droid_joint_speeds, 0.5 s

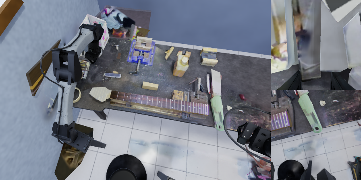R joints -13 77 98 -83 -6 -12, 276 -359 307, 49 -2 -87, 1 -100 2, 98. L joints 12 144 127 -77 -14 -86, 451 449 18, -11 23 -97, 99 14 -8, 36. Camera 60 -26 804, 36 17 -92, 42 -91 0

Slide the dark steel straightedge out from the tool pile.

[0.00, 0.00, 0.00, 0.00, 0.00, 0.00, 0.00, 0.00, 0.03, 0.06, -0.03, 0.00, 0.00, 0.63]
